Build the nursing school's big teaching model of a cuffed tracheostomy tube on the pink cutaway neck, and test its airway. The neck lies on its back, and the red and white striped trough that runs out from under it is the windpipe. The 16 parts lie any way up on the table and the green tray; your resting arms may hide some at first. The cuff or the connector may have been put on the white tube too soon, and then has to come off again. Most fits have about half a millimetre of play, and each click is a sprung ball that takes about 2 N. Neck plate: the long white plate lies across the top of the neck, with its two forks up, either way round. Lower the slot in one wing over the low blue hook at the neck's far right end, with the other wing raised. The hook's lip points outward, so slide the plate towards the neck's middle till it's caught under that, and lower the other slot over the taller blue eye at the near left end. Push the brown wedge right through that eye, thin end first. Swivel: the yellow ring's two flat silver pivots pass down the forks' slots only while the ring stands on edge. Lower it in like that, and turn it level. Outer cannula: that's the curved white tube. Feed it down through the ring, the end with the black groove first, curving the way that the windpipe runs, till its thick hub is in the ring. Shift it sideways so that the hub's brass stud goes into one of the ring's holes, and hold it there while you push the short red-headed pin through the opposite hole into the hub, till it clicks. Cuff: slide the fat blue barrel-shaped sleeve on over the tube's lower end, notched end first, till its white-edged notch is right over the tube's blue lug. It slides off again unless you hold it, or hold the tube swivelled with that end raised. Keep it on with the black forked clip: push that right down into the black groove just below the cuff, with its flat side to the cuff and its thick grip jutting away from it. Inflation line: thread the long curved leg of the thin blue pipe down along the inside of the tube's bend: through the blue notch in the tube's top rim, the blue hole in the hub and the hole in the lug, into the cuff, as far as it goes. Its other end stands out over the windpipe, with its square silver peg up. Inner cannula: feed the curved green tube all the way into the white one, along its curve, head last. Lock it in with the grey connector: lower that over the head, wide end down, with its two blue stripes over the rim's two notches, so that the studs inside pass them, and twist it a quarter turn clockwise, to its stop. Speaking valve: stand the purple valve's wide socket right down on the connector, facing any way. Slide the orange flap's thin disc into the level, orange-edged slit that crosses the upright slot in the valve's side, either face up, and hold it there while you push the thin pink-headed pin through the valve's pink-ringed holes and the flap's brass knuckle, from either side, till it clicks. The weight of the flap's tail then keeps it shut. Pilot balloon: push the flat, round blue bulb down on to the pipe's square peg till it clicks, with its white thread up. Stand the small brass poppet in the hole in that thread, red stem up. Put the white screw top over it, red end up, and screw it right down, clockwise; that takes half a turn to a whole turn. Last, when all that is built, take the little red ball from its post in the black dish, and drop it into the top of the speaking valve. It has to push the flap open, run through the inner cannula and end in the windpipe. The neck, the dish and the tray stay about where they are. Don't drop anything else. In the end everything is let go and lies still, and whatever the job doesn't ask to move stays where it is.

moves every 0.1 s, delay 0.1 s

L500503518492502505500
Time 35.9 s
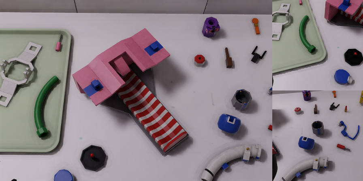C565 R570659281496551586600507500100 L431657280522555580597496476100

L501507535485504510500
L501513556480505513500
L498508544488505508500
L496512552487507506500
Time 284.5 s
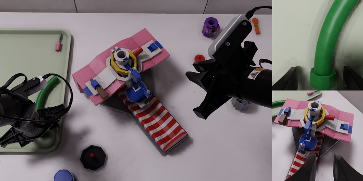C565 R525651329442562552562491578018 L436713321493599515584498554047

L501502501
hold
hold
hold
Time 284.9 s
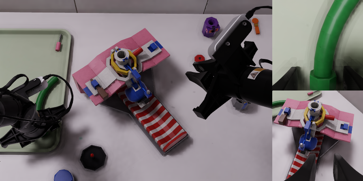C565 R525651329442562552562491578018 L436714321493599515584497554047

L501500501500500500468
L501500501500500500468
L500500501500500500482
L500500501500500500490
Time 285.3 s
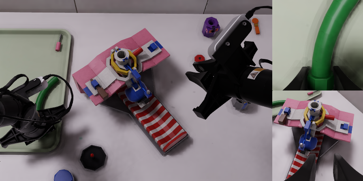C565 R525651329442563552562491578018 L436714321493599515584497554025

L500500501500500500490
L500500501500500500490
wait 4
R500501497506495493500
R500503495512490485500 L500500500
R500503492519484476500 L503482500500500498490
R500501490525480470500 L507464501501500497490
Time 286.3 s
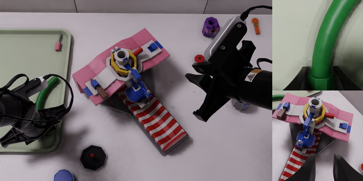C565 R525652329445564553556481581018 L437714321493599516584497554025

R500500490528477467508 L522444504504499490490
R500499492530476467508 L535433507507497483490
R498496492530475468508 L549429504508503478490
R496494492531474468505 L556428500508509476490
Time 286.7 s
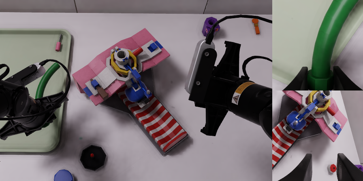C565 R525652326454566559518442579026 L443697323504598520582486555025

R494492492532473468500 L563433490508521476490
R492492493532473469500 L567438483508529477490
R491491493530474471500 L573449473506538479490
R491491492529476473500 L576457466504542480490
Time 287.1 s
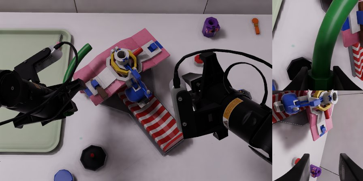C565 R522649324458561567472421554030 L462677321533592523585461535025

R492491493524480479500 L574463462505543481490
R493492493519484484500 L570468462505542481490
R496494495511490491500 L556474468506534484490
R498497496506495495500 L544477474506527486490
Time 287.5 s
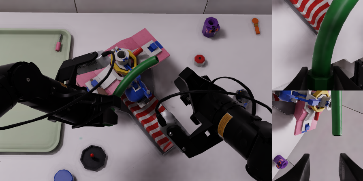C565 R519646323456553572444421525030 L484666310558582505582443493025

R500498497503498498500 L526484484504516491490
R500499497 L514490491502508495490
R501500498 L506494494500504497490
R502501498 L504495496500502498490
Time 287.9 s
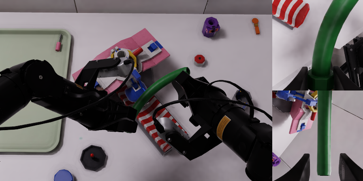C565 R518646322455552573441421520030 L491663306564577499574437477025

R502500499 L504494496
L503494497
L503495497
L502496498
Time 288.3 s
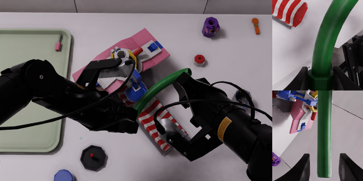C565 R519646322455552573442421520030 L492662305565576498574437476025

L501497499
L500498499
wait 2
R499504506
R497508510499500500500
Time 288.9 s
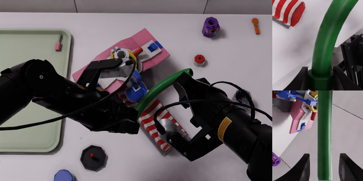C565 R519645322455552573442421519030 L492662305565576497573436476025

R495510512
R495508510
R494507509499500501500
R494506509
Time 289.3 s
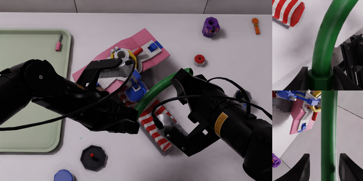C565 R518647325455552573441422520030 L492661305566575498573436476025

R494506509
R494505509
R494504508
R494503508
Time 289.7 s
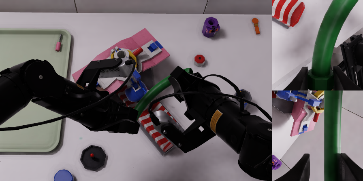C565 R517650327455553572441422521030 L492661305566575498573436476025

R495502506
R496501505
R497500504
R497499504
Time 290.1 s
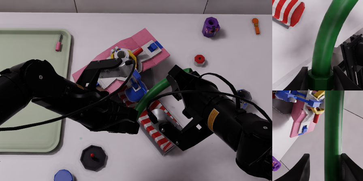C565 R516651328455553572441422521030 L492662305566575498573436476025

R497499503
R497499503
R497499503
R498498502
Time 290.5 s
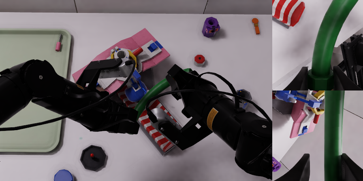C565 R516651328455553572441422521030 L492662305566575497573436476025

R499498501
hold
hold
hold
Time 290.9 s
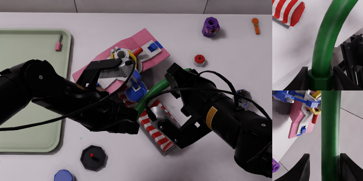C565 R515651329455552572442421521030 L492662305566575497573436476025

hold
R500500500499500501478
R500500500499500501478
R500501500499500500490
R501501500499501500492
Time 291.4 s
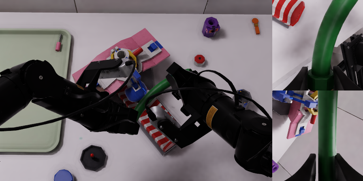C565 R515650329454552572442421520017 L492662305566575497573436476025

R501501499500501500492
R501501500500501500492
hold
R501502500
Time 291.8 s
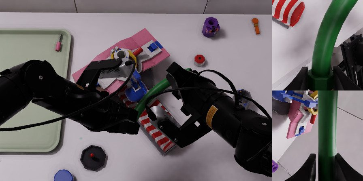C565 R515650329454552572442421520017 L492662305566575498573436476025

R501502499
R501502499
R502502500
R502502500
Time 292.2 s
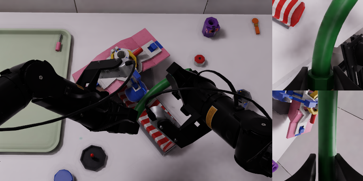C565 R515650329454552572442421520017 L492662305566575498573436475025

hold
L500499500500500500514
L500499500500500500510
L496495501500499500505
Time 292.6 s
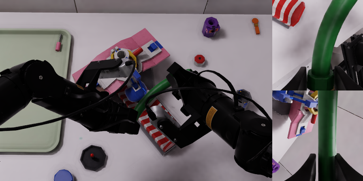C565 R516651329455552572443421522017 L492662305565576498573436475031

L492491501
L488487502
L485484503
L488489503
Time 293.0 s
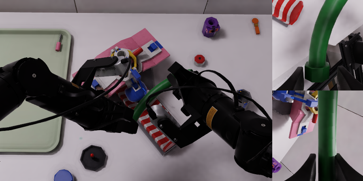C565 R516651329455552572443421522017 L490658304566575497572435476034

L493495502
L496500502
L497501502
L498501502
